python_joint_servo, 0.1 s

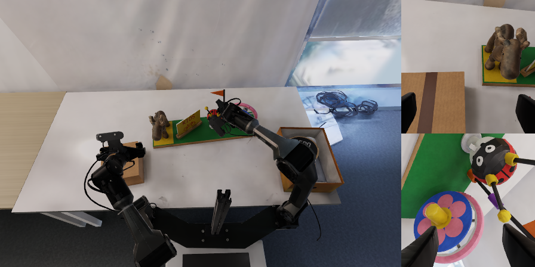R joints 42 103 -90 -31 58 -76, 394 -75 215, 60 -8 -80, 64 65 41, 62. L joints 35 35 -45 -26 61 32, 194 335 285, 76 11 -64, 14 -99 -1, 97. Camera -196 46 966, 55 1 -84, 0 -100 -1
right.servo_j([0.739, 1.805, -1.563, -0.547, 1.017, -1.320])
right.gripper.move(0.062)
left.servo_j([0.610, 0.615, -0.793, -0.456, 1.057, 0.558])
left.gripper.move(0.097)

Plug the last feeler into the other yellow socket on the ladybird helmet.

right.servo_j([0.642, 1.600, -1.367, -0.413, 0.933, -1.117])
right.gripper.move(0.098)
left.gripper.move(0.098)
